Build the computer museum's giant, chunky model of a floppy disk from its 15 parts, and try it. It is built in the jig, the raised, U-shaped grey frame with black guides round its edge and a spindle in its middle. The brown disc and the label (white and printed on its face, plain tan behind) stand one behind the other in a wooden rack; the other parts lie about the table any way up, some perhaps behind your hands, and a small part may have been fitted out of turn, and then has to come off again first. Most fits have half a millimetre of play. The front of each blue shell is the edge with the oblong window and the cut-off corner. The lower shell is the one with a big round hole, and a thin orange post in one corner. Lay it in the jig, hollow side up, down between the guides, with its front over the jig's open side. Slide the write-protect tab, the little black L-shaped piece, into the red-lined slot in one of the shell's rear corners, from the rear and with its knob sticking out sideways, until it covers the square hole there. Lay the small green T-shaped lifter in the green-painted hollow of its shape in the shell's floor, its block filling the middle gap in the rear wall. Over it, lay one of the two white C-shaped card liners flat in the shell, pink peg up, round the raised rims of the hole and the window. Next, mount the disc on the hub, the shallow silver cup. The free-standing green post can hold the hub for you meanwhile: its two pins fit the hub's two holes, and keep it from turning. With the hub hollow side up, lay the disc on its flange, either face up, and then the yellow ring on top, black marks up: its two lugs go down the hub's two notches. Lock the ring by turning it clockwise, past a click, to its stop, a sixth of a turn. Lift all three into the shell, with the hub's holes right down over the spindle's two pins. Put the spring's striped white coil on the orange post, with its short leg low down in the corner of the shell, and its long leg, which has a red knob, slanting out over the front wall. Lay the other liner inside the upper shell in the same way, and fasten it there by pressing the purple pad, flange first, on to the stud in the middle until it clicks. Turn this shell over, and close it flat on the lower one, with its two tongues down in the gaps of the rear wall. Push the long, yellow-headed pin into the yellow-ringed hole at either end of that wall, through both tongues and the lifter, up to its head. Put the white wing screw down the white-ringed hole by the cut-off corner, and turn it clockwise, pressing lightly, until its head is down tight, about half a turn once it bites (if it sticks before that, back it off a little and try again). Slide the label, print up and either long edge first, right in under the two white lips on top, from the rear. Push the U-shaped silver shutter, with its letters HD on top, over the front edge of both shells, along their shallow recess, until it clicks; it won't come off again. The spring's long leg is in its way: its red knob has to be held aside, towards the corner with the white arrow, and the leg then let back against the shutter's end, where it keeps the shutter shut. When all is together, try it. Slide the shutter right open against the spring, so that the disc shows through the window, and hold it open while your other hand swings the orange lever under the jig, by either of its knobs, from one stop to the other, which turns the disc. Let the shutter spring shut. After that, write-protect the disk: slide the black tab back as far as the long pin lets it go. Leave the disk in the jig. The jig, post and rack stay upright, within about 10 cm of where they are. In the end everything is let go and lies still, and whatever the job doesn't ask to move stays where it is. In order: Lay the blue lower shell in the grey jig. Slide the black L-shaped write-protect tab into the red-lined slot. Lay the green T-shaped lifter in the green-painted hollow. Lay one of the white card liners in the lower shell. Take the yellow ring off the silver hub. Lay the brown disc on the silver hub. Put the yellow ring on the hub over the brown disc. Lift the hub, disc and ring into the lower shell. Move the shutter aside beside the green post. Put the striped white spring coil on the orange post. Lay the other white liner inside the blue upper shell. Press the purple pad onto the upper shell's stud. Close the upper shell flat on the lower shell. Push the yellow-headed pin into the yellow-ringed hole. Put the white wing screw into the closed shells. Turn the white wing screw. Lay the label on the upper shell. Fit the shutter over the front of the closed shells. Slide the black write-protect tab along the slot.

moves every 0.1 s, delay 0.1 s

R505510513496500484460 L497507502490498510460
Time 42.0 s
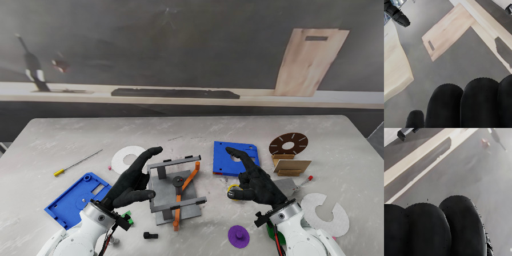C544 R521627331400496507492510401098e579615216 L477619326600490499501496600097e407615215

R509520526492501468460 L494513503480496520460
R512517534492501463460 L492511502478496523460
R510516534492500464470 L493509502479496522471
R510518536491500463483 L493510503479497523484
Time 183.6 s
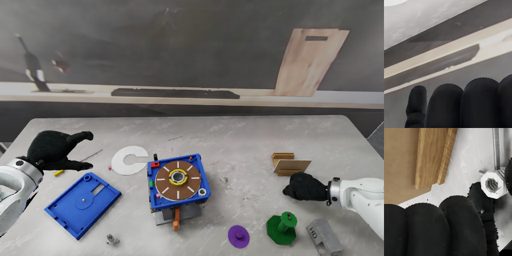C544 R594676351516594531588500453018e602593255 L416622350536585538484465592069e367557237

R498500500500500500494
R499500500500499500494
R500500500499500500494
hold
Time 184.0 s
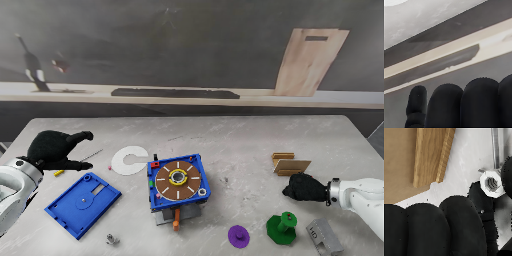C544 R594676351516594531588500453018e602593254 L416622350536585538484465592069e367557237

hold
hold
hold
R499485500
R499470500
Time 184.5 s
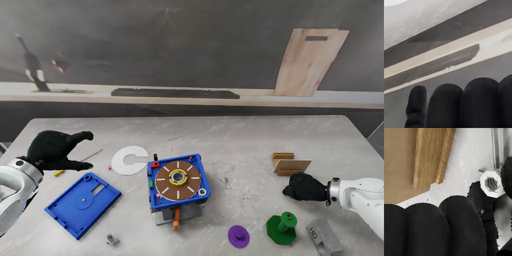C544 R594675351516594529588500453018e603591252 L416622350536585538484465592069e367557237

R478461496501507500490
R474475494501508500490
R454474486500509501490
R447468487500517500490
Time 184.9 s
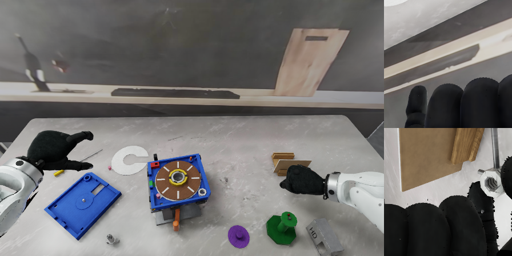C544 R586663350521594527580499440018e609587244 L416622350536585538484465592069e367557237

R430460488501517500490
R426464491500518501490
R426465496500519501490
R424468502501519501490
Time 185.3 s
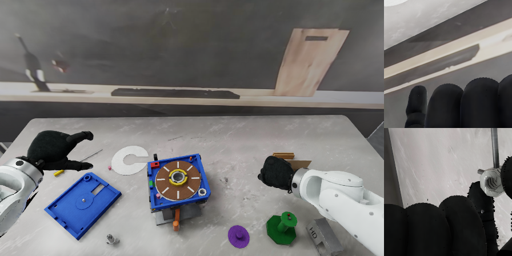C544 R561649347530594518559497419018e604593241 L416622350536585538484465592069e367557237

R423470507502520502490e441555526
R422475512501521502490e425553535
R423479515501521502490
R424485521501521501490
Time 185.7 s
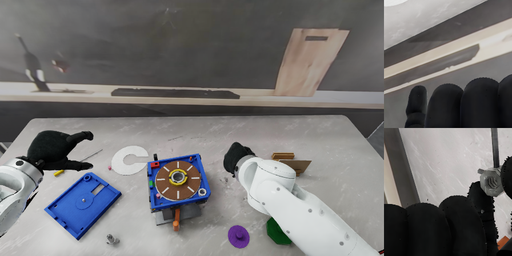C544 R532640351534593510530499405018e579609253 L416622350536585538484465592069e367557237

R425490524500521501490
R429497529499522500490
R431501533499523500490
R451514526499517499490
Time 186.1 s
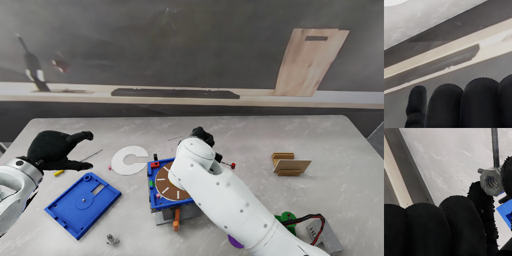C544 R503638362534594498498499400018e546610269 L416622350536585538484465592069e367557237

R470524518499510499490
R491520508499505499490
R498506503
hold
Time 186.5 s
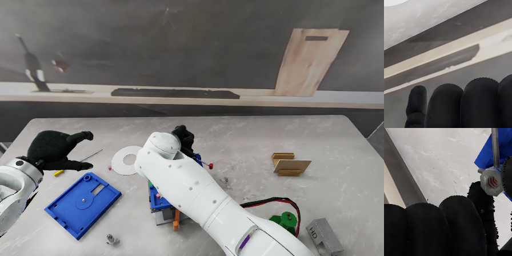C544 R495644366534594495489498401018e531604275 L416622350536585538484465592069e367557237

hold
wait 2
R500503500
R500506500
R500508499501500499490
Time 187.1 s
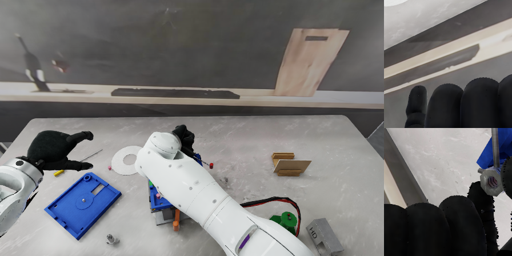C544 R495644367534594495489499401018e531604275 L416622350536585538484465592069e367557237

R499508499
R499507498
R500507497
R500507497498500500504
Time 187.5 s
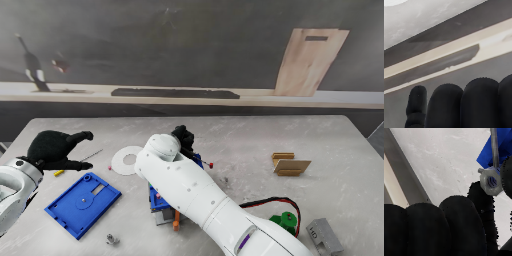C544 R495645367535594497489501401018e531604275 L416622350536585538484465592069e367557237

R500506497
R500506497
R500506496
R500506496
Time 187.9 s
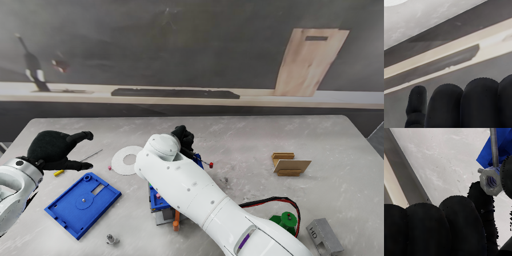C544 R495645367535594497489501401018e531604275 L416622350536585538484465592069e367557237

R500506497
R500502496499501502500
R501498494498501503500
R501498495
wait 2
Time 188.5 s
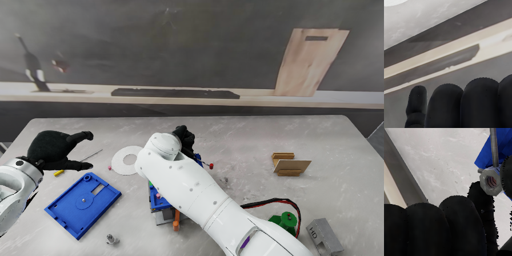C544 R495644366533594496488499401018e531604274 L416622350536585538484465592069e367557237

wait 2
R500502499
R500503500
R500504500
R500504500
R499504500
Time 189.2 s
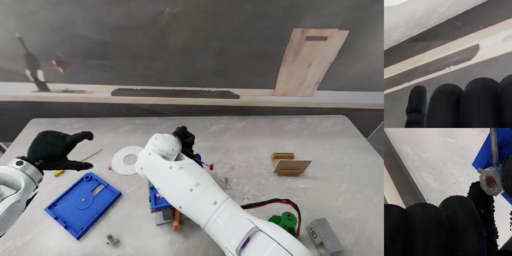C544 R495645366533594495488499401018e531604274 L416622350536585538484465592069e367557237

R499503500
R500502499
Re504499503
Re504499503
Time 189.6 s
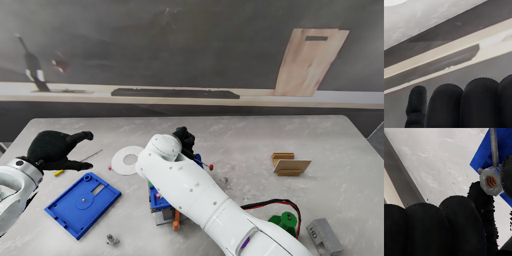C544 R495646366532595495488499401018e531604274 L416622350536585538484465592069e367557237

hold
hold
hold
R500504500
R500506500501501499500
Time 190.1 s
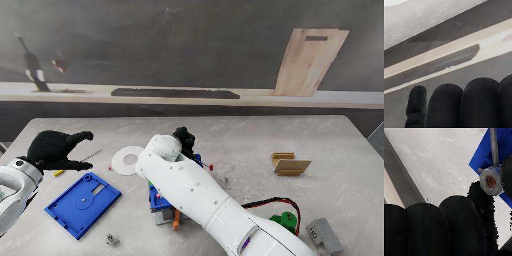C544 R495646366532594495488499401018e532604275 L416622350536585538484465592069e367557237

R500507500
R500508500
R500505500
R500502500
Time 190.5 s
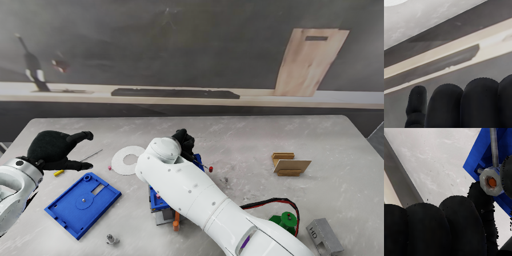C544 R495648366533594496487500401018e531604275 L416622350536585538484465592069e367557237

hold
R500502500
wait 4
R500502500499499500514
R500502500499499500507
hold
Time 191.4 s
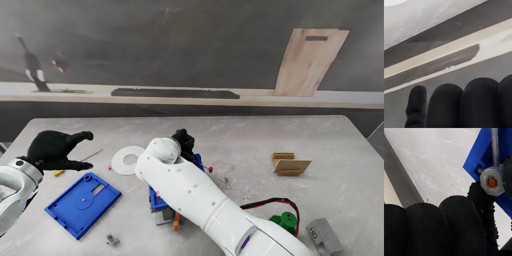C544 R495648366534594496488500401021e531604275 L416622350536585538484465592069e367557237

R500502500
hold
R501501499500500501512
R502499499500500501512
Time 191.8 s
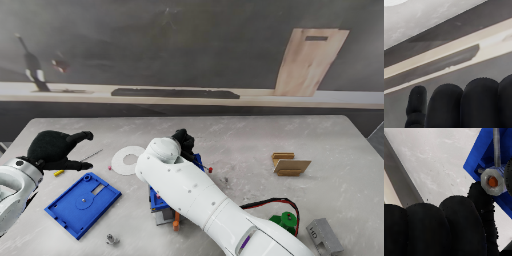C544 R495648366533594496488500401024e531604275 L416622350536585538484465592069e367557237

R502499499500500500507
R502499500
R502490500
R502480500
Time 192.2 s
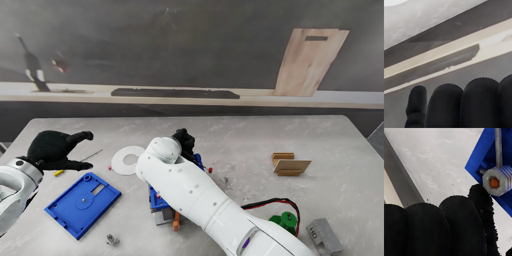C544 R496647365534594495487499401030e532604275 L416622350536585538484465592069e367557237

R499473501
R498471503
R499481503e504495507
R499491503e504496505
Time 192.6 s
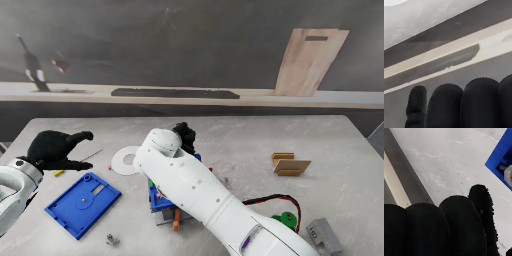C544 R496638365533594495487499401030e533604276 L416622350536585538484465592069e367557237

R500497502
R499498501
R499498501
R500498501
R500498501
hold
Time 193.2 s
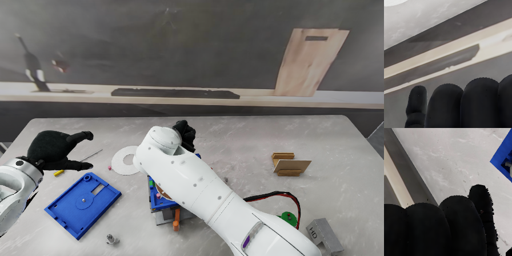C544 R496638365533594496488500401030e534603277 L416622350536585538484465592069e367558237

hold
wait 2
L499520518492503503461
L498540536484506506461
L495545547484506506485
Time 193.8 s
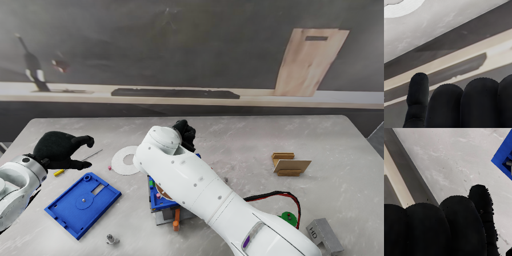C544 R496637365533594496488500401030e534603277 L416631355534591525491477597028e369564243

L493544548485505506500
L493549541487504505500
L495555534489504505500
L495558522492502504500
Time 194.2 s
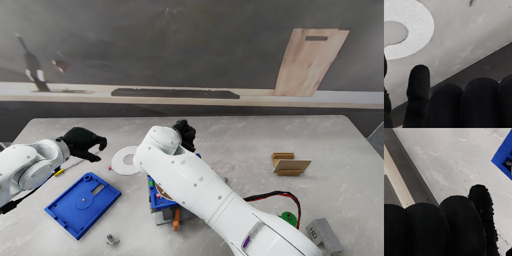C544 R496637365533594496488500401030e534603277 L415651371528596505500495600029e378580258

L496555514495501502500
L497533505497500501500
L498512501
L498500501
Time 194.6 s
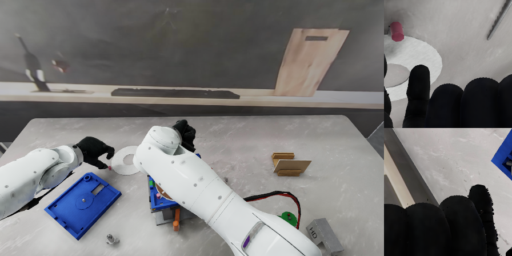C544 R496637365533594496488500401030e534603277 L414665374526597500501500600029e386587266

hold
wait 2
L501508500
L501515500500501500500
L501516499
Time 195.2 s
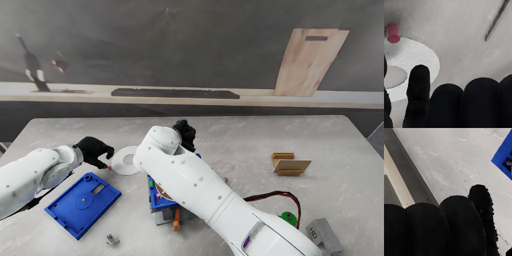C544 R496637365533594496488500401030e534603277 L414667375526597500502499600029e387587267

L500514498
L500512499
L500511498
L500510498
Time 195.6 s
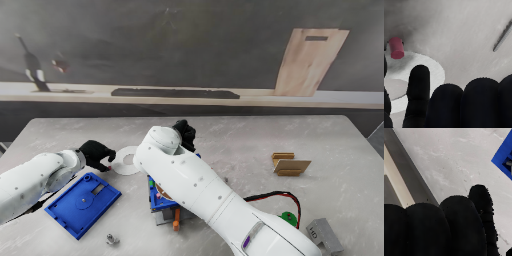C544 R496637365533594496488500401030e534603277 L414671375526597500502500600029e389589268

L500507499
L502505499500501500491
L504503499500501500491
L506503498499500500486
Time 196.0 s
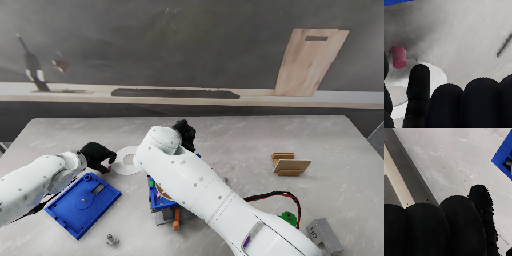C544 R496637365533594496488500401030e534603277 L415673375526597500502499600022e390590269

L506503498499500500491
L505502499500500500486
L502501499500500500490
L501502499
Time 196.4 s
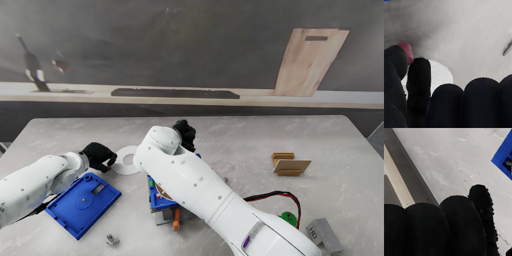C544 R496637365533594496488500401030e534603277 L416673375526597500502500600008e390590269

L501502499
L501501499
L500501498
hold
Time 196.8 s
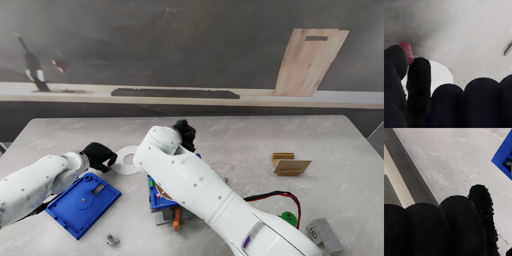C544 R496637365533594496488500401030e534603277 L417673375526597500502500600008e390590269

hold
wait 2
L499494499
L500486500
L501479502
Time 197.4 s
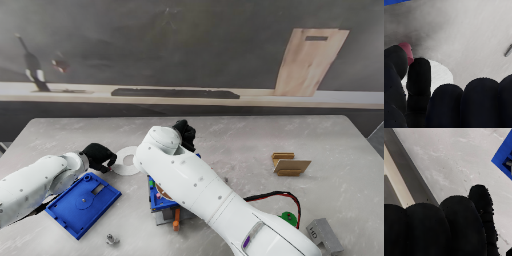C544 R496637365533594496488500401030e534603277 L416672373525597498502501600008e389590268

L502476504
L501484504
L501491504
L501496503
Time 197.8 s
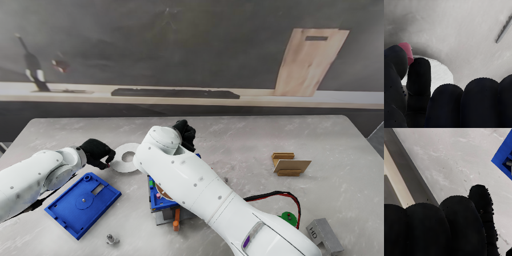C544 R496637365533594496488500401030e534603277 L416667374526597499502501600008e387588267

L500496503
L500496503
L500496503
L500497502
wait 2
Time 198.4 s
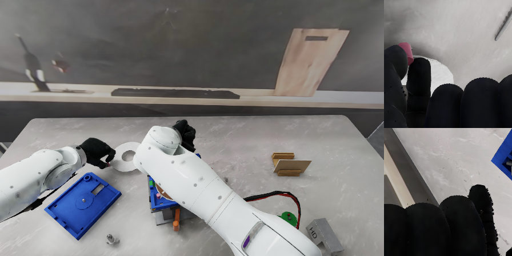C544 R496637365533594496488500401030e534603277 L416667374526597499502500600008e386587266

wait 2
L494494475500486500496
L489489449500472500496
L492488431499470500496
L499486430498473499496
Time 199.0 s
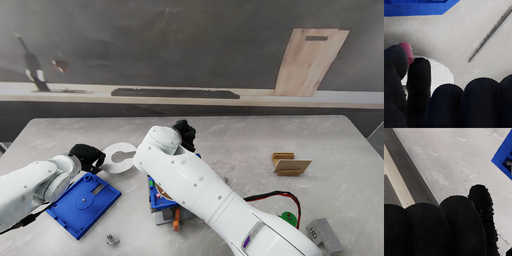C544 R496637365533594496488500401030e534603277 L410662360523597509469499595008e378583254

L496485432499473499496
L494488433499472499496
L494501433499471499496
L493511434499470499496
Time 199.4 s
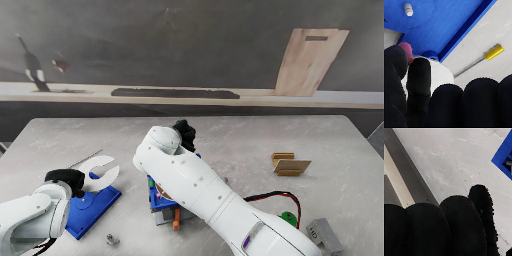C544 R496637365533594496488500401030e534603277 L407657336518597517436498577008e375583238

L488526441499470497496e551581416
L476539441498469498496e557569421
L476533455496478498496e540539448
L490519477496491498496
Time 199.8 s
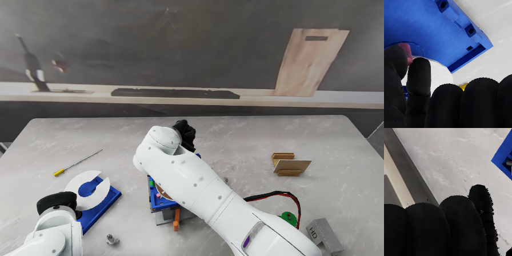C544 R496637365533594496488500401030e534603277 L405667319515597520416501555008e386601221

L497500499
hold
hold
hold
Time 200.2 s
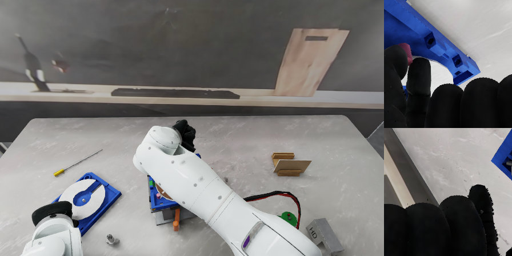C544 R496637365533594496488500401030e534603277 L404666319514597521416500554008e389603217

L501504499
L501507499
L501507500e515511491
L501507500e520514489
L499508498
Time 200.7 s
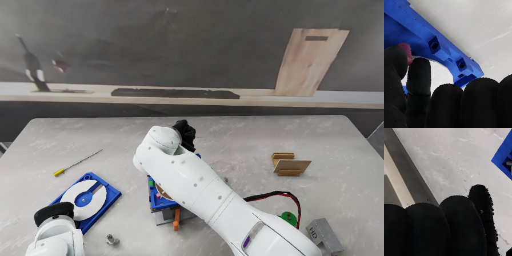C544 R496637365533594496488500401030e534603277 L405669319514597521416500555008e393606215

L499508499
L499504500e512507495
Le510506495
hold
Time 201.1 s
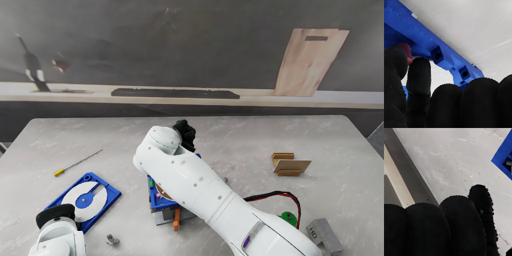C544 R496637365533594496488500401030e534603277 L404671319514597521416500554008e397608213

hold
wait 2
L500501500499501500496
L501502500
L500502500e516508493
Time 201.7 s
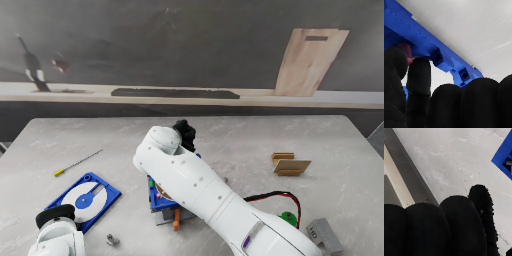C544 R496637365533594496488500401030e534603277 L404671319514597520416501555008e399609212

L500503500e522511491
L500504498
L499502499
hold
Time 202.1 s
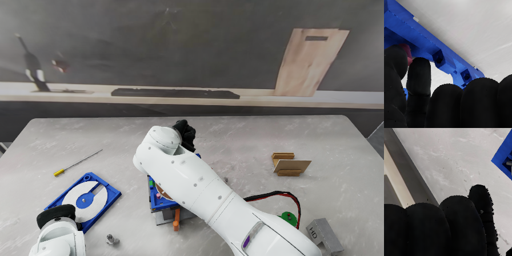C544 R496637365533594496488500401030e534603277 L404672319514597520416501555007e403611210

hold
L499501499
L499500498
L499500499498499500496e512506497
L500501500496499500496e514508500
hold
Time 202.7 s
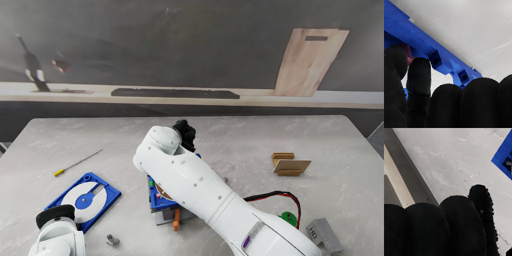C544 R496637365533594496488500401030e534603277 L404672319514597518416502554007e405612210

hold
hold
hold
L500500499500500500514
L500500499500500500505
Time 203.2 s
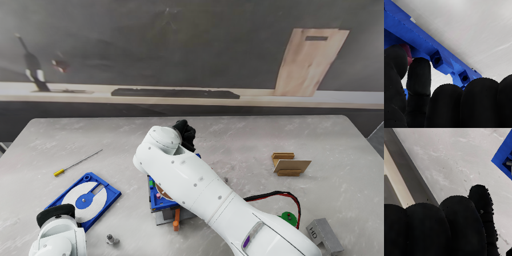C544 R496637365533594496488500401030e534603277 L404672319514598517416502554007e406613210

hold
hold
hold
hold
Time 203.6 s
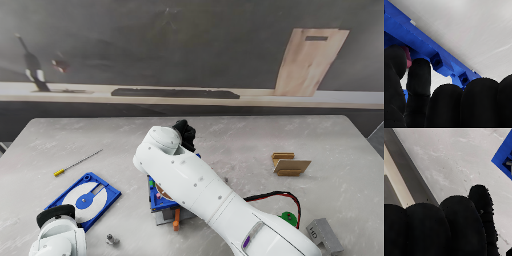C544 R496637365533594496488500401030e534603277 L404672319514598517416503554009e406613210

hold
L499499499500500500518
L498498497500500500518
L497498496500500500508
L497498496e509501492
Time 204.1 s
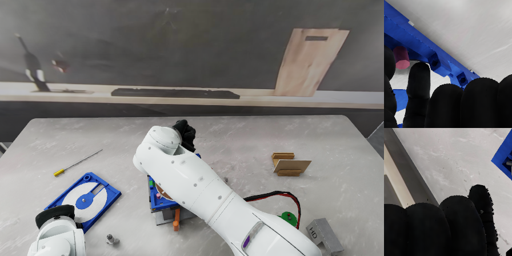C544 R496637365533594496488500401030e534603277 L404671318514598517416503554022e407613210

L502494505e512506500
L507491511
L508489515
L507494509
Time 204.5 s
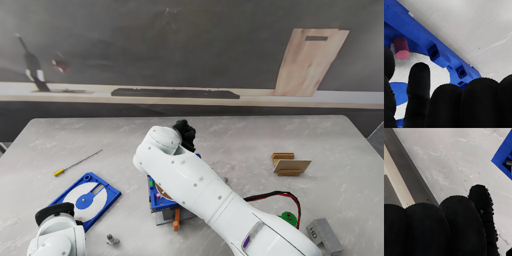C544 R496637365533594496488500401030e534603277 L405669320514598517416503553022e409615210

L506496507
L506496507
L505495508e509505505
L505496507e509505504
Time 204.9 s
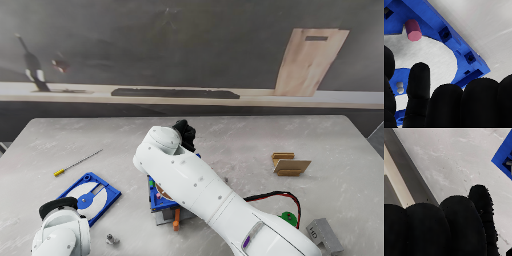C544 R496637365533594496488500401030e534603277 L407667323514598517416502554022e410616213

L504497506
L503496507
L504497506
L503498503
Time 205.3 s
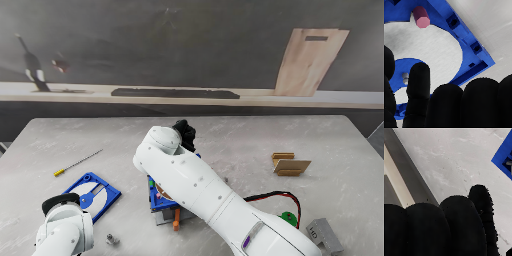C544 R496637365533594496488500401030e534603277 L408665325514598517416502554022e412617215

L502500501
hold
hold
R525495495504499507538 L514480514500513501515
